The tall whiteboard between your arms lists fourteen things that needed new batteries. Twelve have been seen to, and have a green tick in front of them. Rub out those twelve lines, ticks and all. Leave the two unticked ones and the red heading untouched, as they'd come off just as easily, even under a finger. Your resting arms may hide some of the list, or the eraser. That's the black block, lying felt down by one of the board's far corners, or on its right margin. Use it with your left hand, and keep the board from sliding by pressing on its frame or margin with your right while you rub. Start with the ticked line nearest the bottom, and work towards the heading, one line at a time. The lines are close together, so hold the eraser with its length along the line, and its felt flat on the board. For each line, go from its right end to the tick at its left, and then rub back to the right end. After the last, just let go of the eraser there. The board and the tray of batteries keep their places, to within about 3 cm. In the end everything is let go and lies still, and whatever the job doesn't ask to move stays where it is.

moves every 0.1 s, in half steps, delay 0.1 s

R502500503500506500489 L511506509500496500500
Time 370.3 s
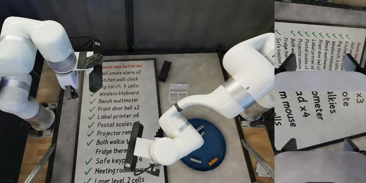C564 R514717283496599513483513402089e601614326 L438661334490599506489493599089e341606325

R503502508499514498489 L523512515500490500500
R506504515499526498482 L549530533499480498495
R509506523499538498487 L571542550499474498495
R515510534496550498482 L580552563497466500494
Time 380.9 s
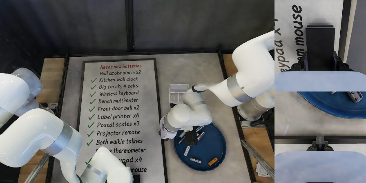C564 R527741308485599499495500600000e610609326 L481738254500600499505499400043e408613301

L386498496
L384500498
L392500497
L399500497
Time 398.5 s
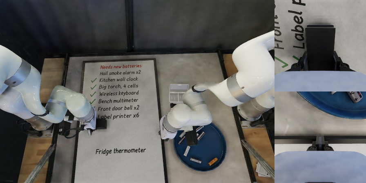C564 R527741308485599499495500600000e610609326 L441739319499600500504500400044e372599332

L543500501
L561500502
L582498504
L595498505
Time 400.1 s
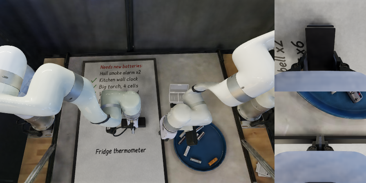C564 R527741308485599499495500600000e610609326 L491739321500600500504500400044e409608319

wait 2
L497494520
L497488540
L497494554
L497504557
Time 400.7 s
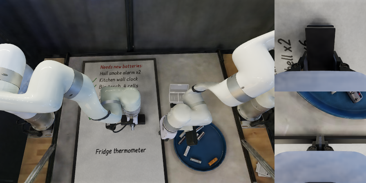C564 R527741308485599499495500600000e610609326 L490738326500600499503499400044e409608320

L478506534
L461502508
L435500496
L415500495
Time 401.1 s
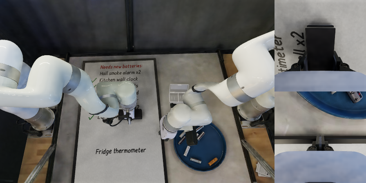C564 R527741308485599499495500600000e610609326 L484739332500600500504500400043e405606322

L399500494
L394500493
L391500493
L388500492
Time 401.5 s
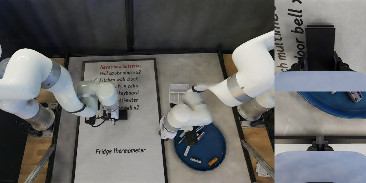C564 R527741308485599499495500600000e610609326 L464739331500600500504500400043e391601326

L395498492
L404498493
L429498495
L449500495
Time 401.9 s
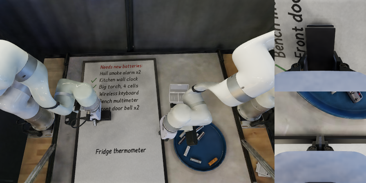C564 R527741308485599499495500600000e610609326 L444739330499600500504500400043e375599332

L486500498
L512500499
L543498501
L562498504
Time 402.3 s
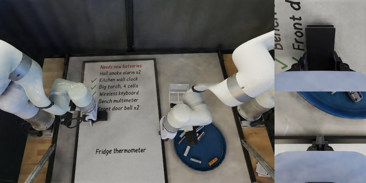C564 R527741308485599499495500600000e610609326 L442739330499600499504499400043e373599333

L584498506
L595500505
L604500506
L608500505
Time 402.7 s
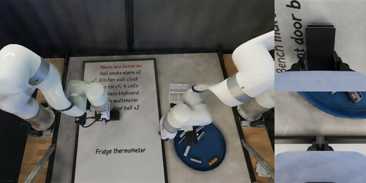C564 R527741308485599499495500600000e610609326 L459739330499600499504499400043e387600328

L607498504
L602498505
L588498505
L577498503
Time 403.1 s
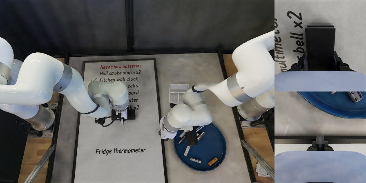C564 R527741308485599499495500600000e610609326 L479739331499600499504499400044e402604323

L554498503
L536498501
L518494521
L509488540
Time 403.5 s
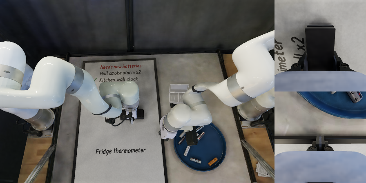C564 R527741308485599499495500600000e610609326 L489739332499600499504499400044e409608321

L504496554
L506504555
L485506533
L464500509
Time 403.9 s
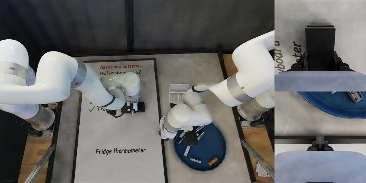C564 R527741308485599499495500600000e610609326 L489739342500600499504499400044e409608324

L433500497
L413500496
L396500494
L390500491
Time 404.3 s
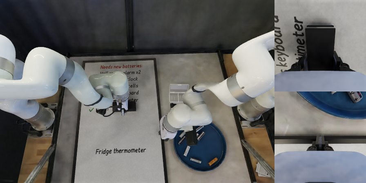C564 R527741308485599499495500600000e610609326 L475739343500600500504500400044e401604326

L388500492
L388500492
L395498492
L403498492
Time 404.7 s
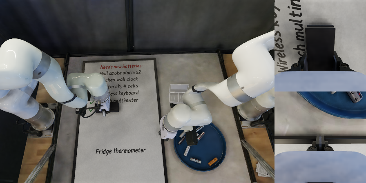C564 R527741308485599499495500600000e610609326 L453739341499600500504500400044e383599331

L426498494
L446500494
L486500498
L514500499
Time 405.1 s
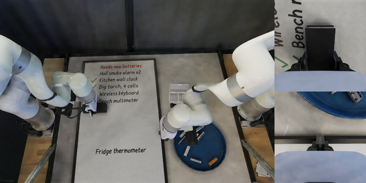C564 R527741308485599499495500600000e610609326 L439739341499600500504500400043e370599333

L546498501
L564498503
L584498506
L595500505
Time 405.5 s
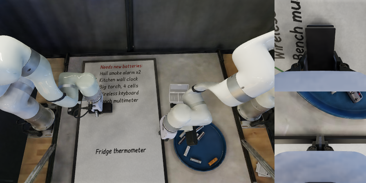C564 R527741308485599499495500600000e610609326 L449739341499600499504499400043e379599332

L606500507
L609500507
L608498505
L605498505
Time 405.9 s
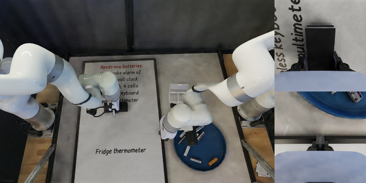C564 R527741308485599499495500600000e610609326 L470739342499600499504499400043e397602327

L592498504
L580498504
L554498503
L537498503
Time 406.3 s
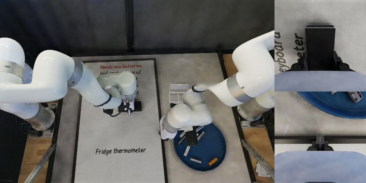C564 R527741308485599499495500600000e610609326 L487739343499600499504499400044e409607324

L517500500
L507502500
hold
hold
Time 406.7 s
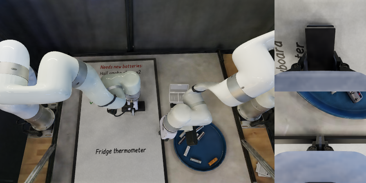C564 R527741308485599499495500600000e610609326 L490739343500600499504499400044e411609324

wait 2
L497494520
L494488539
L493494555
L495504558
L478506534
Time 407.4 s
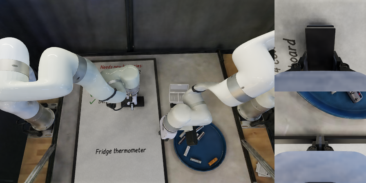C564 R527741308485599499495500600000e610609326 L489739351500600499503499400044e410608325

L464500509
L435498496
L415500495
L398500493
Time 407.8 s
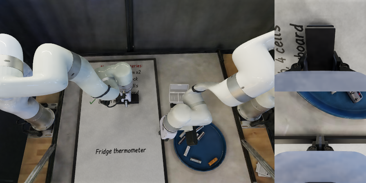C564 R527741308485599499495500600000e610609326 L479739354500600500504500400044e405606327

L393500492
L391500493
L391500493
L395500492
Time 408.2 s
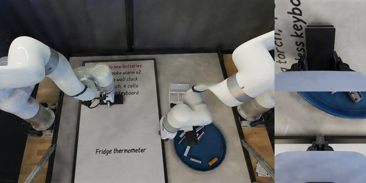C564 R527741308485599499495500600000e610609326 L458739353500600500503500400044e389601330

L404500493
L428498493
L449498495
L486498498
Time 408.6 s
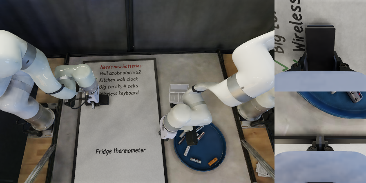C564 R527741308485599499495500600000e610609326 L440739352499600500504500400044e374599334

L512500499
L543500501
L561500502
L582498507
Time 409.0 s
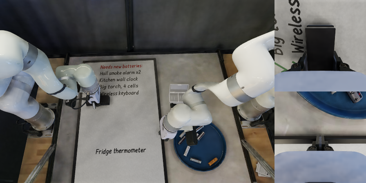C564 R527741308485599499495500600000e610609326 L444739351500600499505499400044e377599333

L594498506
L604498506
L608500505
L606498507
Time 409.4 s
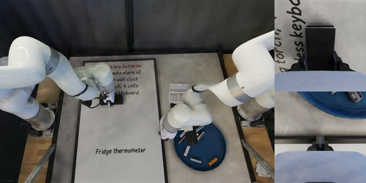C564 R527741308485599499495500600000e610609326 L463739352499600499505499400044e394602329

L604498506
L589498507
L578498505
L554498503
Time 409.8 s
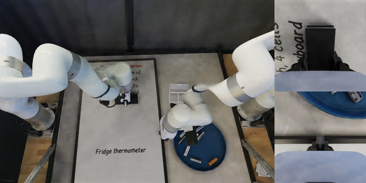C564 R527741308485599499495500600000e610609326 L483739353499600499504499400043e407607326

L534498502
L516494523
L509488540
L507496554
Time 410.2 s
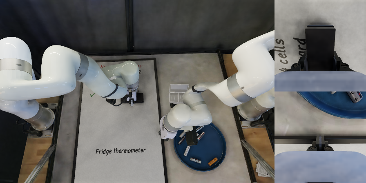C564 R527741308485599499495500600000e610609326 L489739356499600499503499400043e412609326

L507506557
L483506535
L464500509
L433498497
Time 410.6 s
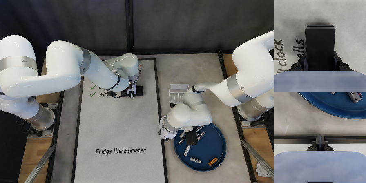C564 R527741308485599499495500600000e610609326 L487739365500600500504500400044e412609329

L412500495
L396500494
L391500493
L388500492
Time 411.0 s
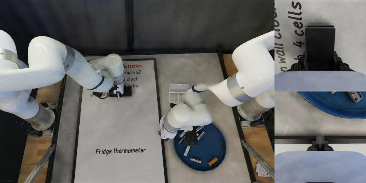C564 R527741308485599499495500600000e610609326 L469739364500600500503500400044e401604330

L387500491
L394500491
L401500493
L426498494
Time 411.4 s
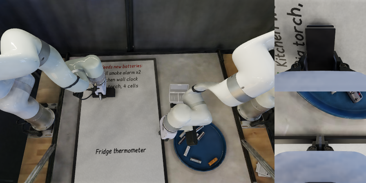C564 R527741308485599499495500600000e610609326 L447739363499600500503500400044e384600333

L446498494
L485498496
L513500498
L544500503
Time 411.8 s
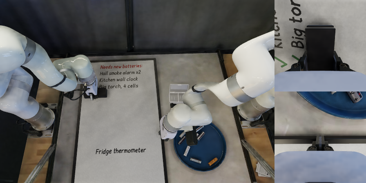C564 R527741308485599499495500600000e610609326 L439739362500600499504499400043e376599334

L564500503
L584498506
L596498507
L606498507
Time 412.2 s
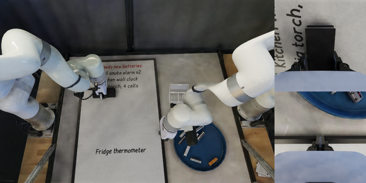C564 R527741308485599499495500600000e610609326 L453739363499600499505499400043e388600332

L611498506
L609498507
L606498507
L591498506
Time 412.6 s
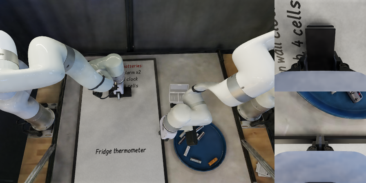C564 R527741308485599499495500600000e610609326 L474739364499600499505499400043e404605329

L578498505
L555498504
L537498503
L517500503
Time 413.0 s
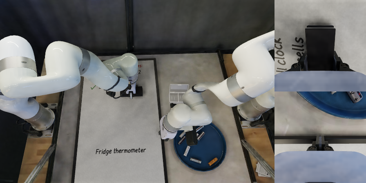C564 R527741308485599499495500600000e610609326 L488739365499600499504499400043e413610328

L506502501
hold
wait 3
L498494521
L497488540
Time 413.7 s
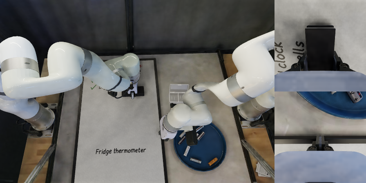C564 R527741308485599499495500600000e610609326 L489739365499600499504499400043e415611329

L497494554
L498504558
L479506535
L463502510
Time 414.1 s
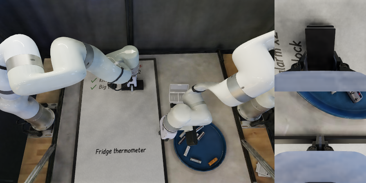C564 R527741308485599499495500600000e610609326 L488739375500600500504500400044e415611331

L435500496
L412500495
L396500494
L390500491
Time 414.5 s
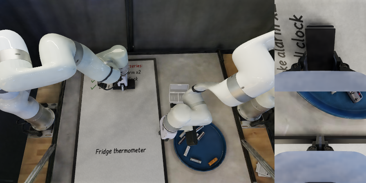C564 R527741308485599499495500600000e610609326 L474739376500600500504500400044e407607332

L390500491
L390500491
L395500492
L401500490
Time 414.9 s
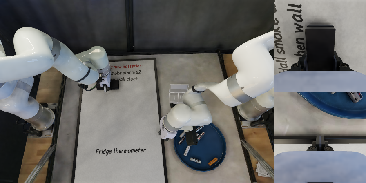C564 R527741308485599499495500600000e610609326 L452739375499600500503500400044e392601333

L425500493
L446498494
L483498497
L513500498
